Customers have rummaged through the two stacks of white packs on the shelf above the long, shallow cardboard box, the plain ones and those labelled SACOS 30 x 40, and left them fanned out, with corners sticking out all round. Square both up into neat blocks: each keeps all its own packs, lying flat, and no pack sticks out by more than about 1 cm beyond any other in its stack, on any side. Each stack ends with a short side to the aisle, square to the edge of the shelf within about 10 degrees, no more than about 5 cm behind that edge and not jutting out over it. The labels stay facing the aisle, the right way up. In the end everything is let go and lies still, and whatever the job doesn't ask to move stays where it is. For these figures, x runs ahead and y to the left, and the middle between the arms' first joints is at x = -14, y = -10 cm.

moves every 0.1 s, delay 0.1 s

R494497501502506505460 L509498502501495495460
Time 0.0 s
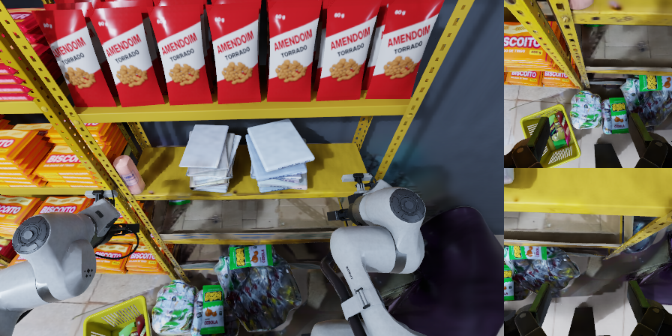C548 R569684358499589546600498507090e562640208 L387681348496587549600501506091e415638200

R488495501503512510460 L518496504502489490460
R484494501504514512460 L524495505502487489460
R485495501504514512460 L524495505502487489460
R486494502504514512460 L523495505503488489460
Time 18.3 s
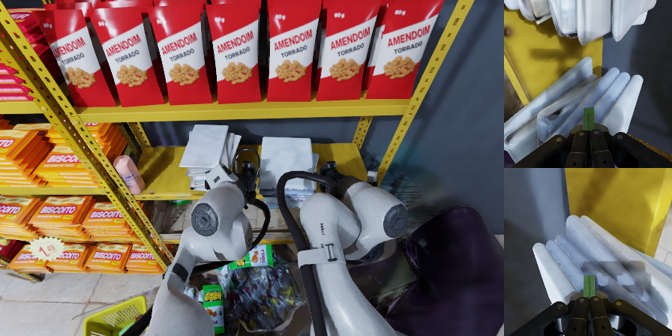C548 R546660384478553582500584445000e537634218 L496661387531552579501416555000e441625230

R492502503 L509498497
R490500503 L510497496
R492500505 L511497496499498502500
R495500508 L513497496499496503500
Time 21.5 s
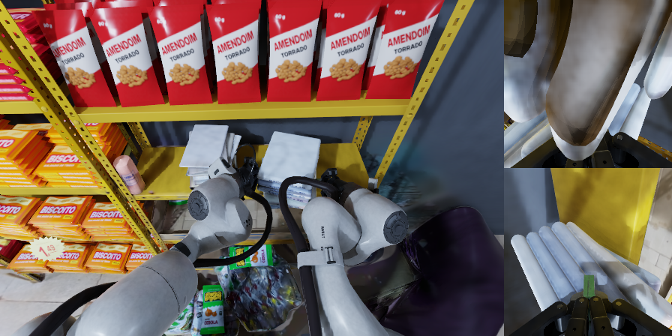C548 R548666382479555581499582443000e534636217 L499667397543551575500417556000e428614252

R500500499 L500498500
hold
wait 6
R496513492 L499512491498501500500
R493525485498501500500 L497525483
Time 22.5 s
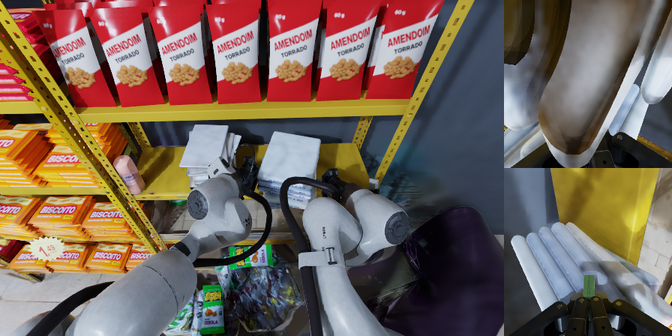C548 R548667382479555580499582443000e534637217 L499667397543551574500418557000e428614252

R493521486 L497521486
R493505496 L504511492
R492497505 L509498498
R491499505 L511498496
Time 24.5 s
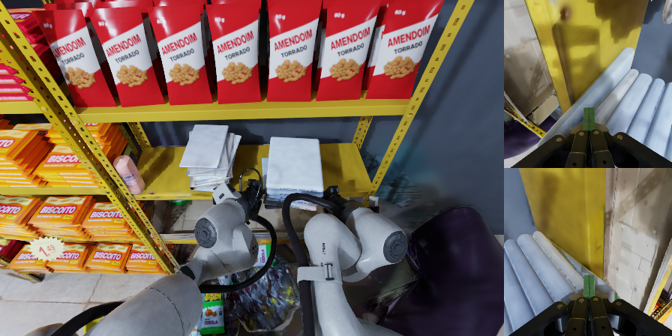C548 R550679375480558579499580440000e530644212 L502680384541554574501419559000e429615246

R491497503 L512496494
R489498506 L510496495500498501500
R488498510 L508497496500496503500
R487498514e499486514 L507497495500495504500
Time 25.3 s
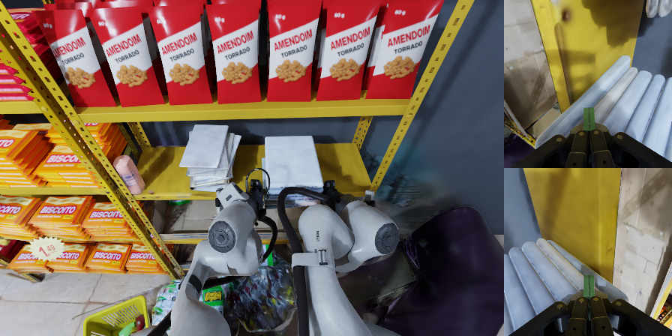C548 R549679380481558579499580441000e529638218 L501679383527557577501419559000e446628230

R485497514500492506500 L506499498500497502500
R486497510500494505500 L507500498
R487497504501497502500 L508500497
R491498501 L505501499
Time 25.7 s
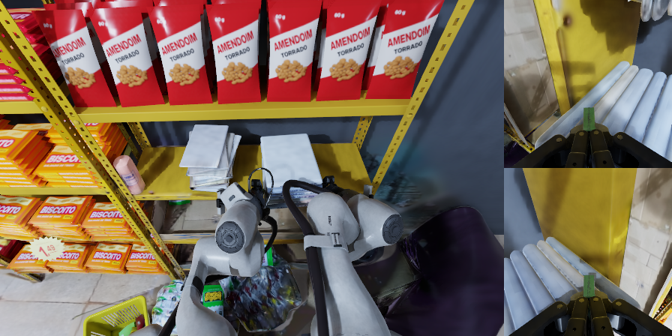C548 R548679384475558578499580440000e533632223 L500679383522558578501420559000e450632226

R494498501 L502501500
R497498501 L499501500
R500499501 L497502501
R503499502 L494502502
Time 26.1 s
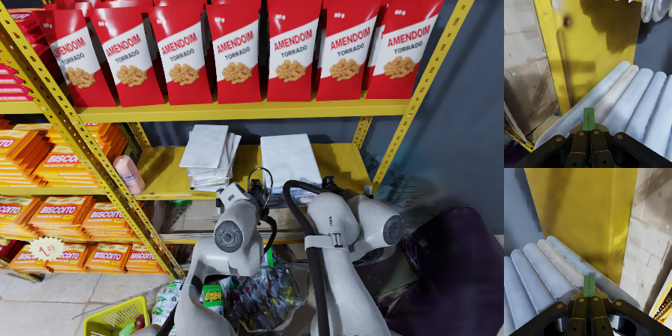C548 R548679384474557578499580441000e533632223 L500679383523558578501420560000e449631227

R506500502e497498505 L492502503
R504500502e496499504 L495501502
R502500502
hold
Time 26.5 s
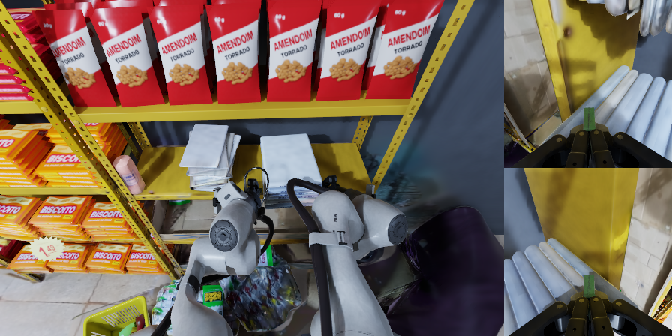C548 R550679384473557578499580441000e532631224 L498679383523558578501420560000e448630228

hold
hold
hold
hold
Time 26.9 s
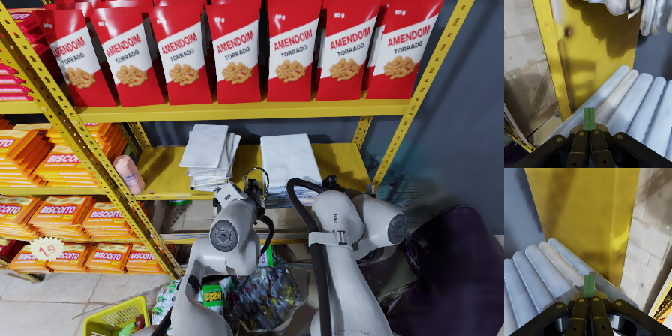C548 R550679384473557578499581441000e532631224 L498679383523558578501420560000e448630228

hold
hold
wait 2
R499500485498502498500 L500500486498500500500
R499500470496503497500 L500500472496500500500
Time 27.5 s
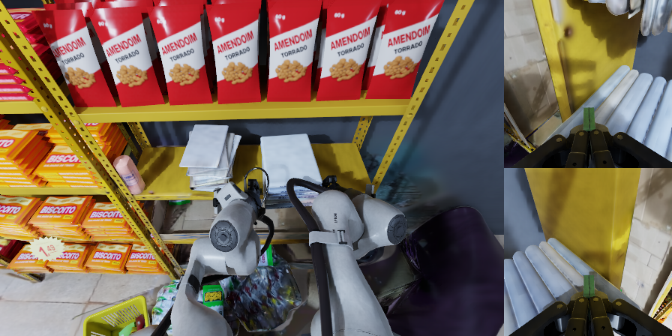C548 R550679384473557578499580441000e532633223 L498680383523558578501420560000e447630227

R498501457495504497500 L500499462495500500500
R499501471496503499500 L499499475
R499503475492499502500 L499502479493501499500
R498504472488496504500 L501503475488503498500
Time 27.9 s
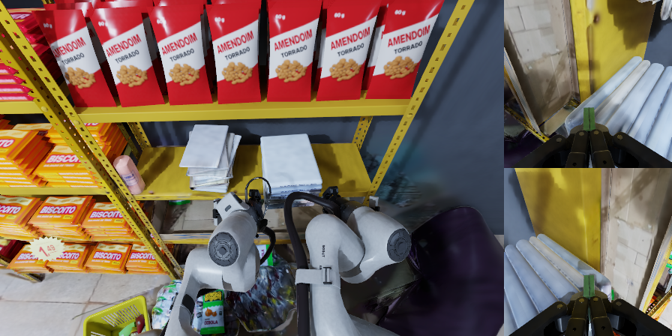C548 R549679372477562575499577436000e526648212 L499680372524563574501423564000e445635216

R499501471489497504500 L504500472489503498500
R486504486492499501500 L514503485492502499500
R472512501491500500500 L524511498492501500500
R466514507489501500500e494490512 L533511503491501499500
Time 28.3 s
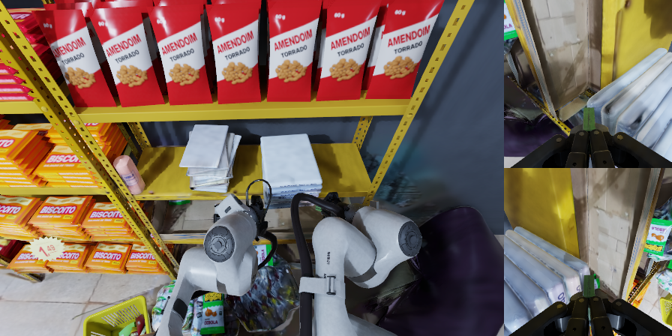C548 R545681364472571565499567426000e524651210 L503682363528572564501433575000e441634214

R479507505493501501500e492494510 L521504503494500499500
R495502506 L507502503
R504501507 L500501504
R502502509 L500501507
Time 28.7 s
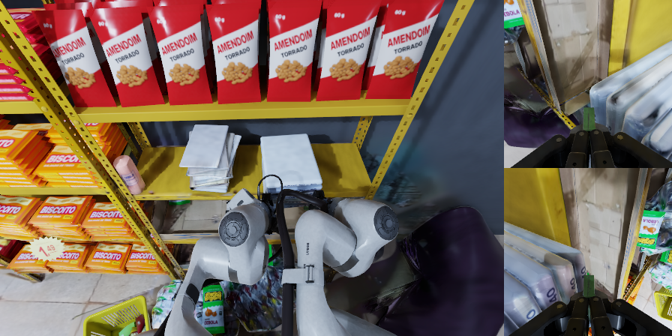C548 R538684366472575559499562421000e523647214 L510684365529575559500439579000e444631221

R502501510 L502500509
R502501509 L502500508
R502502510 L501500509
R503502511 L502501511
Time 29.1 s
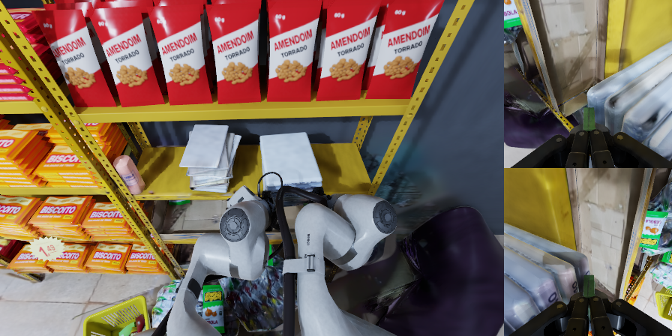C548 R538684370472575559499561421000e523643217 L511685368530576558500439579000e445630223

R503501513 L502501514
R504500514e495489516 L502500516
R500500500 L500500500
R500500500 L500500500
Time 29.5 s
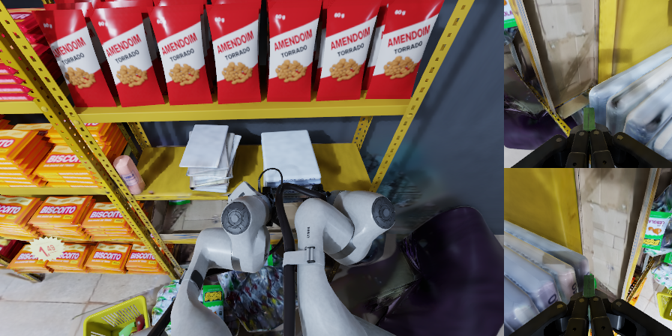C548 R538684373472575559499562421000e523641220 L511685372529576558500439579000e446629227

R498499494 L499501497
R499500497 L498499503
R501502498
R502501498e506498498 L502500499
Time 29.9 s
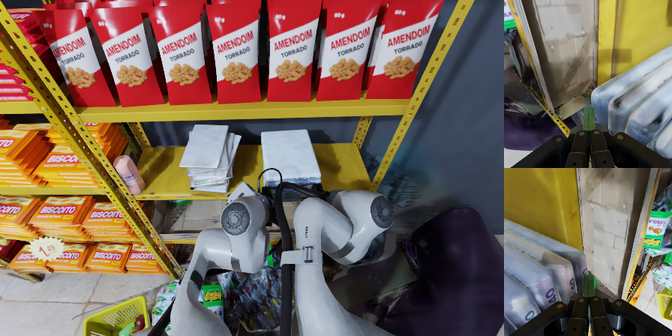C548 R538683373472575559499562421000e522641220 L510685372529575559500438579000e446629227

R502501499e506498498
hold
hold
hold
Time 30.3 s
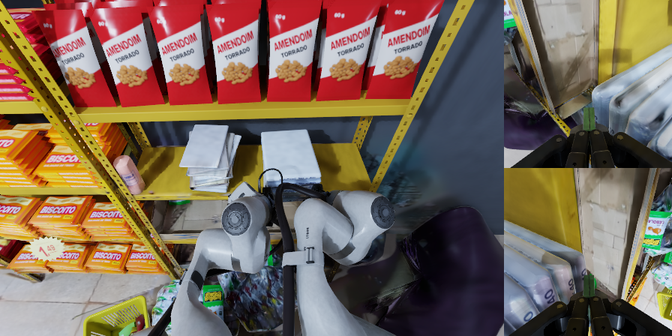C548 R538684372472575559499561421000e523641219 L511685372529575559500439579000e446629227

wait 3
R499501500 L498497500
R499502500 L496495499
R500502505 L498497503
R502502509 L501500507
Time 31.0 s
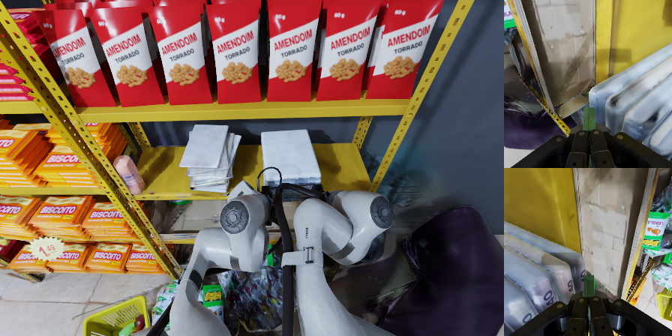C548 R538684372472576559499561421000e523640220 L510684372530576558500439579000e446629227

R501501512 L502502512
R502501512 L502501514
R502500513 L502501515
R503501513 L502501515
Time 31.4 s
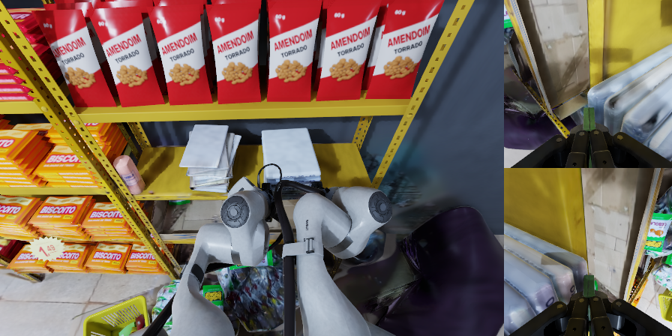C548 R539685376472576559498561421000e524636224 L511684376530576558500439579000e447628230

R503500514 L503501514
R503500513 L502501515
R502500513 L503500514
R502500513 L502500515
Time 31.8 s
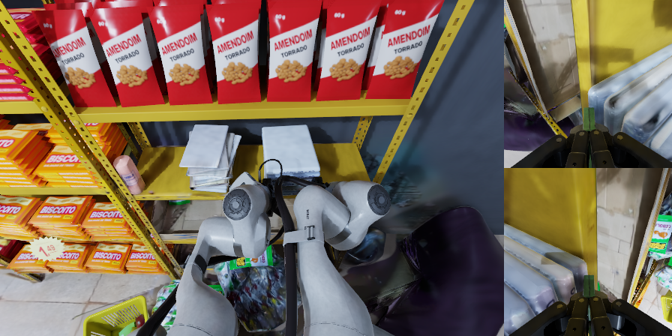C548 R540685381472576559498561421000e525632229 L511684381530576558500439579000e449627235

R503500514 L503500515
R503500514 L503501515
R503500514 L503500514
R502499513 L503500514
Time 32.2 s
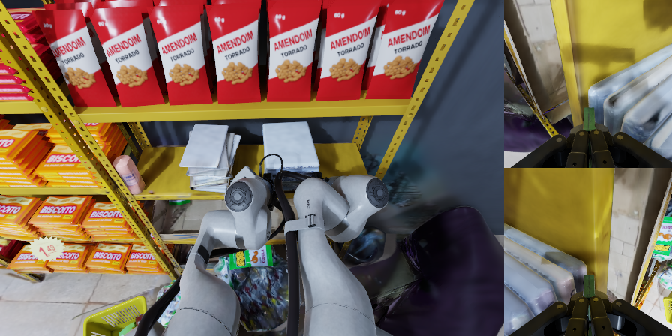C548 R540685386472576559498561421000e526628234 L512685386530576558500439579000e450626241

R503499513 L503500514
R503499513 L503500514
R503500514 L503500514
R503499514 L503500514
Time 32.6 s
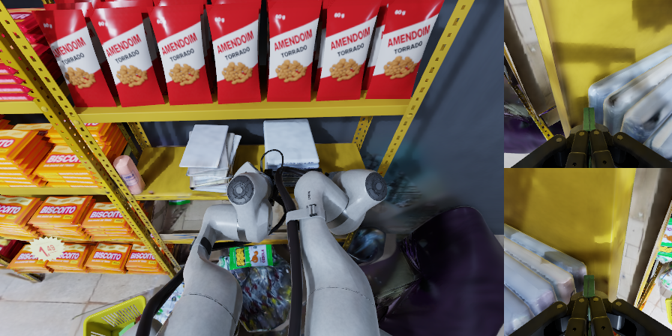C548 R541685390472576559499561421000e527625239 L513685391530576558501439579000e451625245

R503499514 L503500515
R503499513 L503500515
R502500513 L503500515
R502500513 L503500514
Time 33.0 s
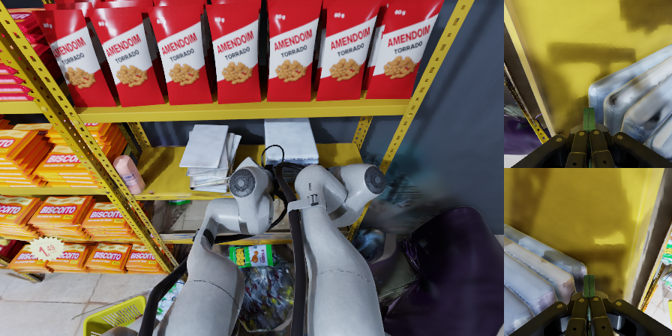C548 R542685395472576559498561421000e529622244 L514685396529576558500439579000e453625250

R503500513 L503499513
R503500513 L503499513
R503500512 L503500512
R503500511 L502500511
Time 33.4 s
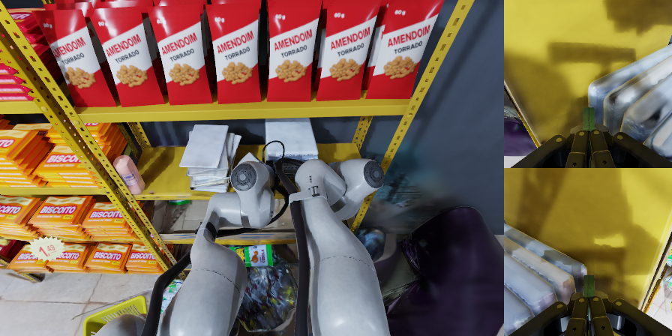C548 R543685400472576559498561421000e531620249 L515685401529576558500439579000e454626255

R503499510 L502500510
R502500510 L502500510
R502500509 L501500509
R501500507 L500500508
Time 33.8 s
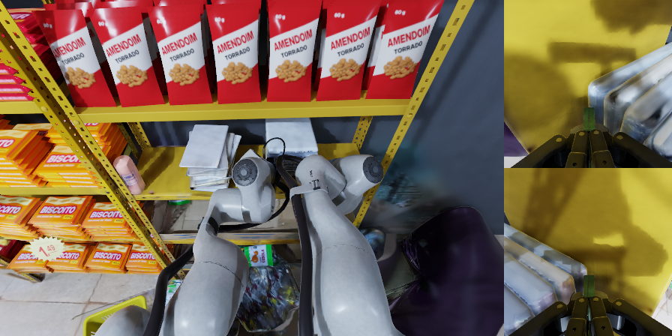C548 R544685403472576559498561421000e532618252 L516685404530576558501439579000e455626258

R499499503 L498500505
R498499499 L497499502
R497498496 L496498499
R497498494 L496498496
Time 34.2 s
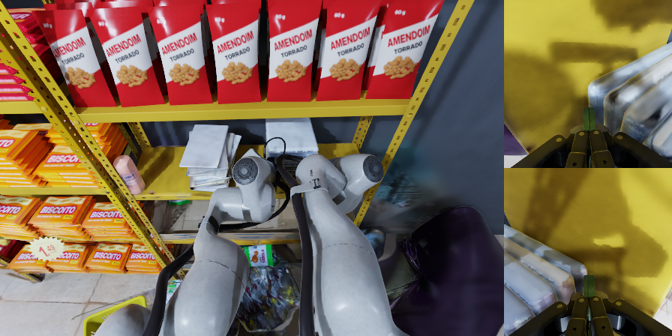C548 R544685403472576559499561421000e532618253 L516685404530576558501439580000e455626258

R498498492 L497498494
R500499495 L500500495
R500500498
hold
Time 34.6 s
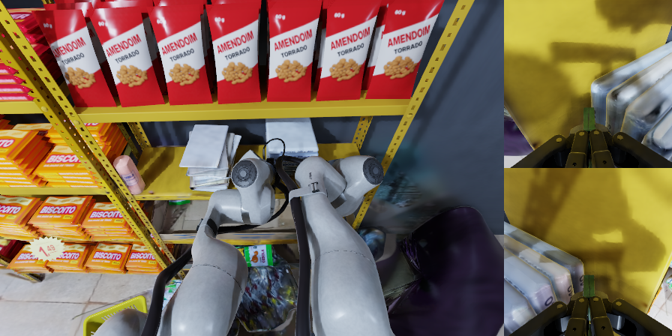C548 R543684402473576559499561421000e531619251 L515684402530576558501439579000e454626256

hold
hold
hold
R496498489501499500500 L496499485500501501500
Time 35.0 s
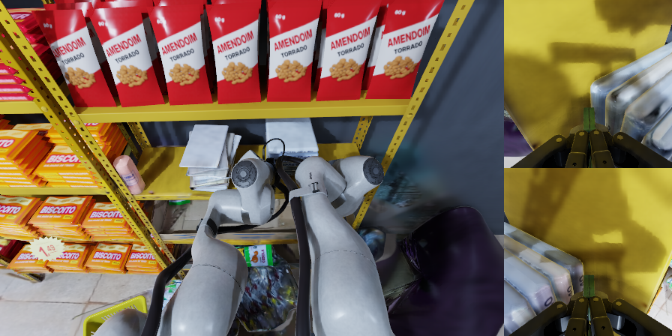C548 R543684402472576559498561421000e531620250 L515684402529576558501439579000e454626255

R493497478 L492499471
R490495470502500500500 L489498461501500501500
R493497479 L491499475
R495498481 L492499477
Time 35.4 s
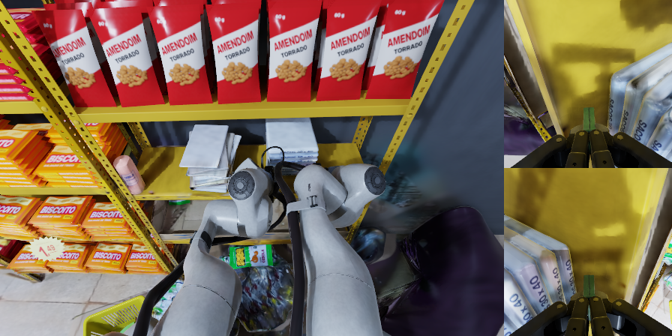C548 R541683395472575560499562422000e528623242 L513684393529576558502439579000e451625248

R496498478 L491499472501500500500
R493497470501500499500 L489497462
R494498479 L493499474
R495500478 L485497483501500500500
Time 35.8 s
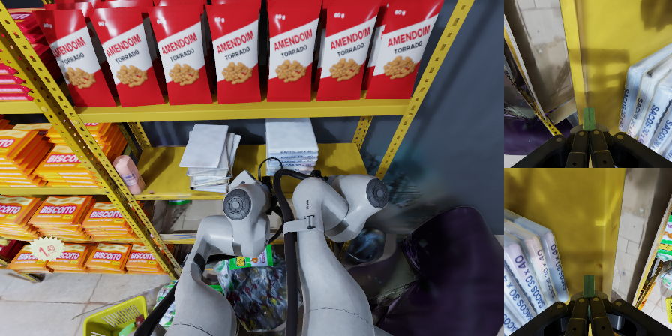C548 R538682385472574561500564423000e525631231 L510683380528574560502437577000e447627234

R495498473 L477494485
R494497470501500500500 L478494480501500499500
R486495480502501499500 L477494486503500500500
R482495493502501499500 L470493500504500501500
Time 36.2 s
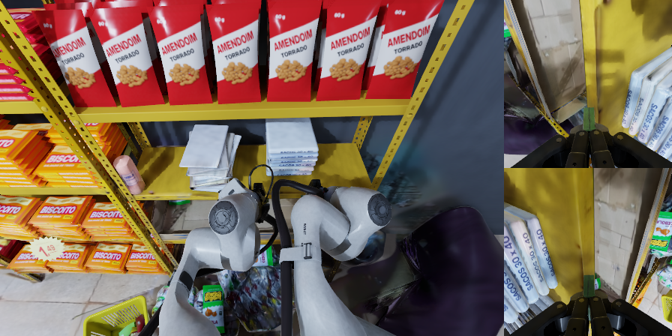C548 R537681376472573562500564423000e523639221 L504681374529574561501436576000e443628225

R479491497503501499500 L463490505503500500500
R487494496 L479494500
R485495498503501500500 L479494499502500500500
R480493502503501500500 L473492500503500501500
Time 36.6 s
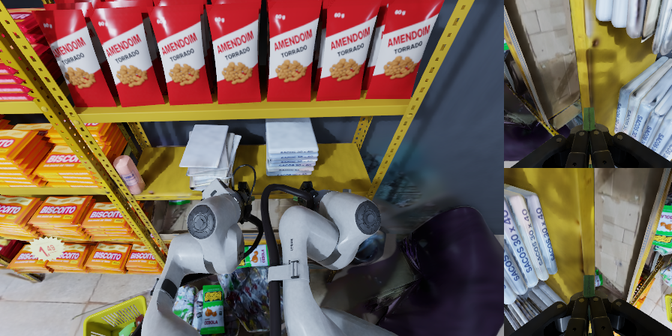C548 R529678373473571565500567426000e523646215 L491677374527571565501432573000e439629220

R472488503504501499500 L463490501504500500500
R483493500502501499500 L479495498
R485494501503501499500 L480494499502500500500
R481492502503501499500 L473491502503500501500
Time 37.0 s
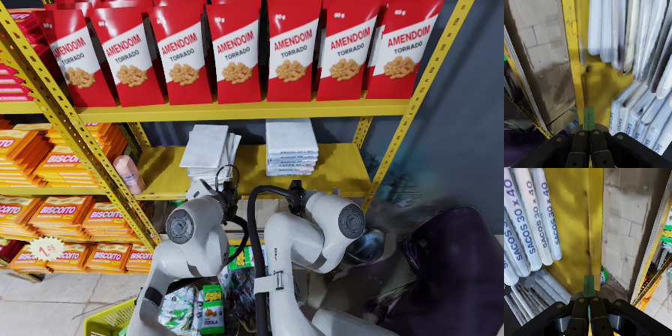C548 R521675373474569568500570429000e523648213 L480674374527568568501429571000e436630217

R472489502504501499500 L463490502504499501500
R483493500503502500500 L479496499
R485494501503501500500 L481494499502501500500
R480492502503501499500 L473491501503500500500
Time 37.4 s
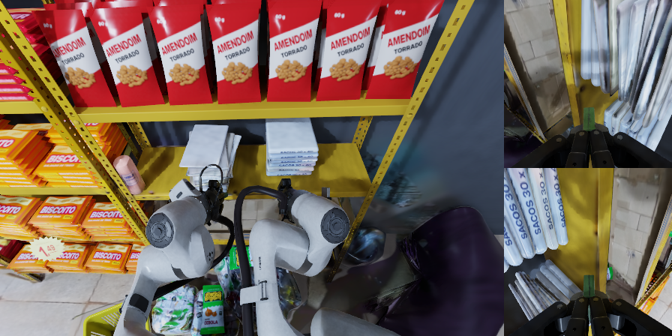C548 R512671373475566571499574432000e522652211 L469671374525565571501426567000e434631213

R471489502504501499500 L462490502504500500500
R483493501503502499500 L480496499
R486494502503501499500 L481494500502500500500
R481491503503501499500 L473492502503500500500
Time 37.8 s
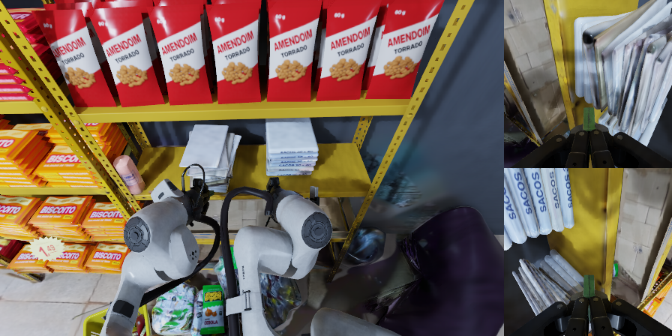C548 R503668373476562574500577436000e520654210 L457668374525562574501423564000e431632211

R472489503504501500500 L462490502504500500500
R484494502 L479495499
R486494502503501499500 L482493499502500500500
R481491502503501499500 L474491501503500501500
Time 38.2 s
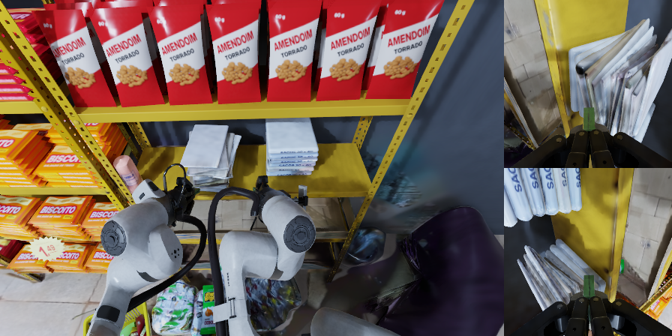C548 R495664374477559577500579439000e518657210 L446664375524559577501421561000e429633209

R473489502504501499500 L465491502504500501500
R484494502503502499500 L478496500
R490495504502502500520 L486495501502500500520
R489495504502501500520 L485494502502500500520
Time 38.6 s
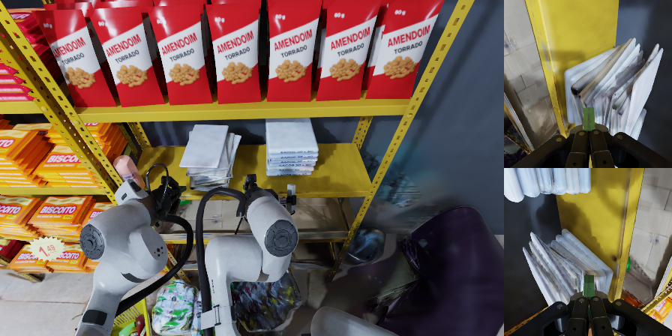C548 R487661374478556580500582443001e516659211 L435661375523556579501418558002e427633208

R487494504502500499516 L483495503502500500517
R490497504501501499507 L487497503501500500508
R493497503 L492498503
R494498503501501500500 L492498503
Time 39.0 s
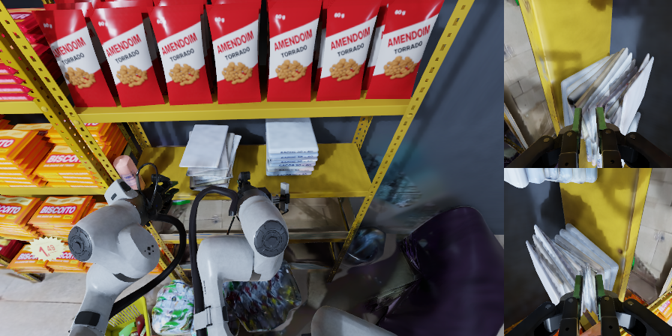C548 R482659375478554581500583444019e514659212 L429660375522554581501417556021e426633208

R496498502 L493498502
R496498502 L493498502501501500500
R495498502501501500500 L494498502
R495498503 L493498502
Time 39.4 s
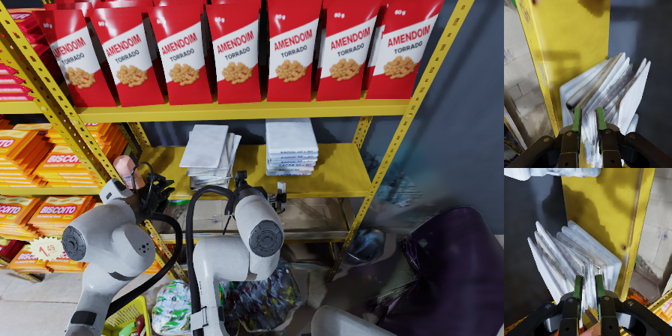C548 R480658375478554582500584445019e513660212 L426659376522554581501416555021e426632209

R497500502 L497499502
hold
Le505500501
Le505501501
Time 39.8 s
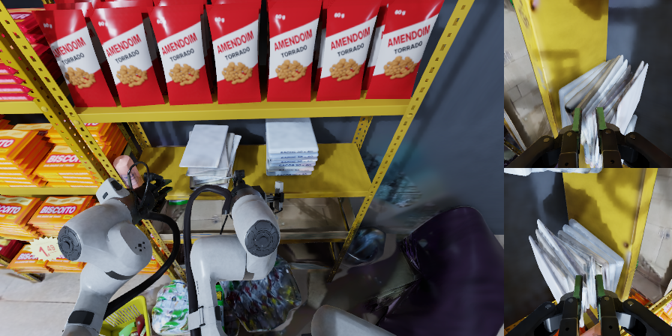C548 R479658375479553582499584446019e512660213 L425658376523553581501416555021e425632209

hold
hold
hold
hold
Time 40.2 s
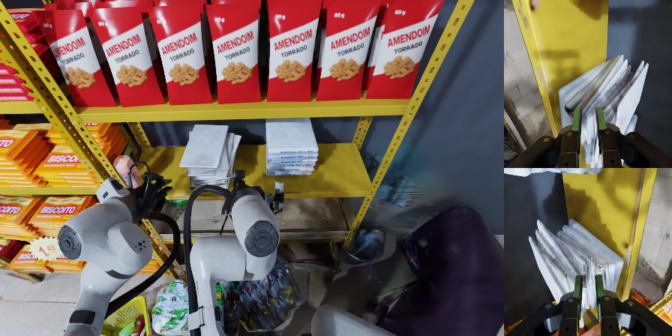C548 R479658375479553582499584446019e512660213 L425658376523554581501416555021e426631210

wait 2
R502499504 L500500504
R504499508 L501500508
R508499522 L497500522
R509500532 L493500533
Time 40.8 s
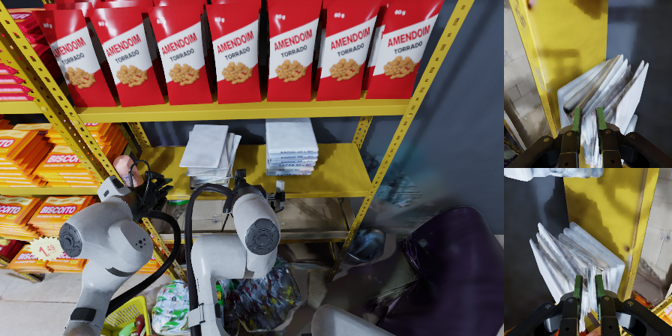C548 R480658378480553582499584445019e511659215 L425658378523554581501416555021e426629213

R511499537 L491500538
R504499536 L496499537
R498499535 L501498535
R497500534 L503499533
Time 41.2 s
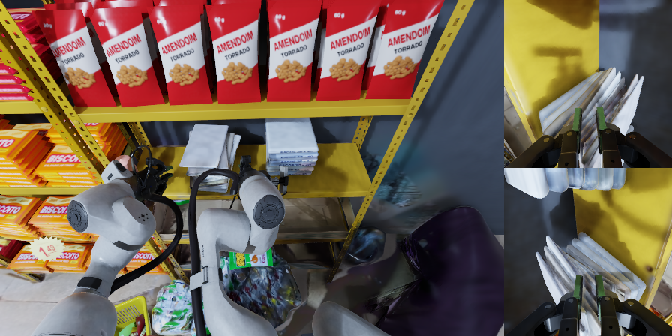C548 R484658390480554582499584445019e508651224 L422659391523554581501417555021e422620225

R494499522 L510500519
R488498507 L518499504
R483499497 L524499495
R487500499 L522500497
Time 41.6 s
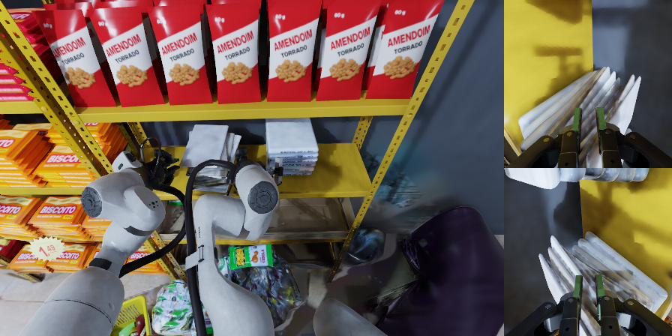C548 R480658398479553582499584445019e504646233 L428658399524554581502416555021e421617235

R489500502501499500500 L519501499
R488499502501497501500 L520500500
R507503501500499501500 L498503501
R526506500499501500500 L474507503
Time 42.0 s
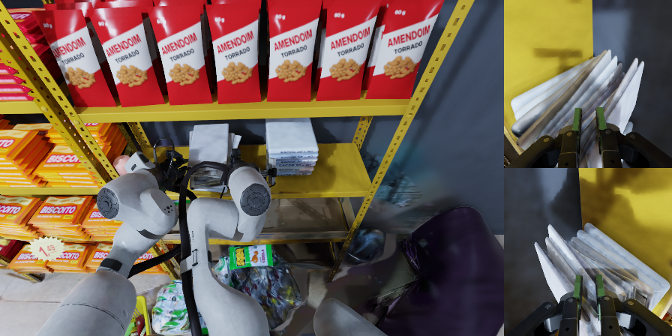C548 R476658398478553582500584446019e504647233 L436658399523553581501416555021e423617234

R527505498 L471507503
R511517499 L487518503498500500500
R499529501498499500500 L498529503
R501533504 L494533504498499501500
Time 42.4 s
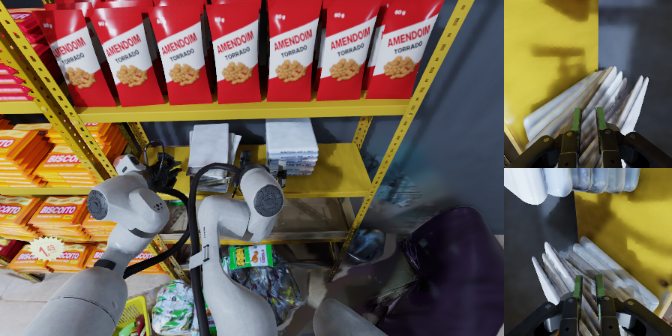C548 R483664399479554581500583444019e505645232 L427664400523555580501417556021e421616236

R493514504e502494505 L502515502
R485501502e501496504 L510499500
R480498501 L514497498
R482500501 L512501499
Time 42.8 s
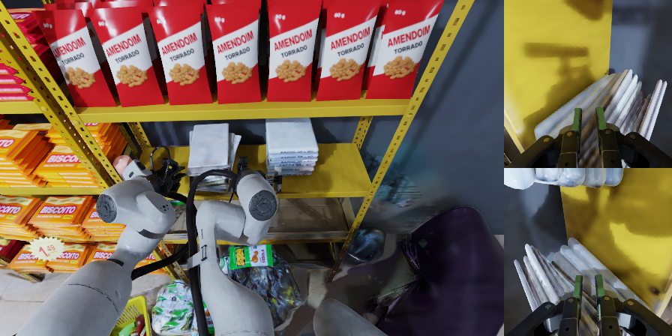C548 R479670399479555581500582443019e505645234 L429670400523556580501418557021e419615239

R484500502500499501500 L511501500
R486499502500498502500 L509500500500500500500
R489499501499497503500 L506500501
R495499501500498501500 L500500501
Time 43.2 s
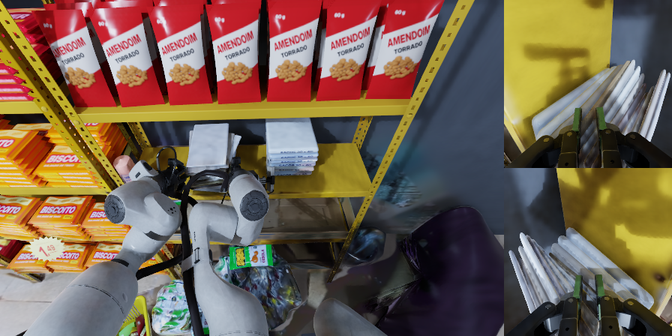C548 R474670399478555580499582443019e504645234 L433670400523556580501418557021e420615239

R502498500 L497499501
R506498500500501499500 L494499501
R508499499 L492499501
R508499498500502499500 L492499500
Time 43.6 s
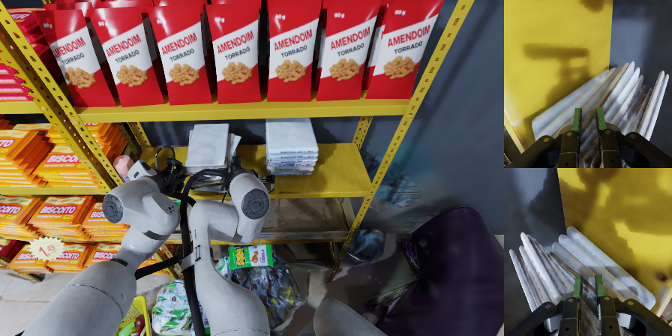C548 R475669400477555580500582443019e504644235 L432670400523556580501418557021e420615239

R506499499 L494499500
R503499499 L497499500
hold
hold
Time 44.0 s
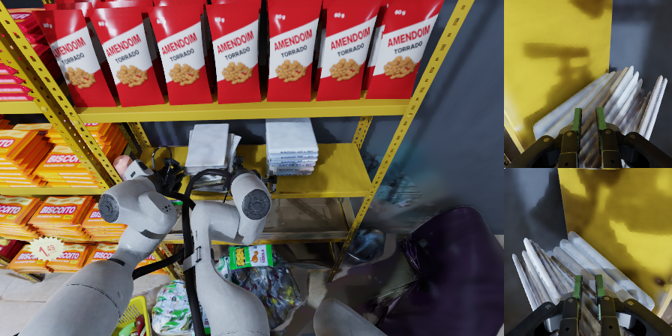C548 R477669400479555581499582443019e504645234 L430670400523556580501418557021e419615239

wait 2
R500504499499500499480 L499504499500500500480
R499508498499500500480 L498508499499500500480
R496519495497497503484 L501520500497503498483
R493527492496493505494 L503527503494506496493
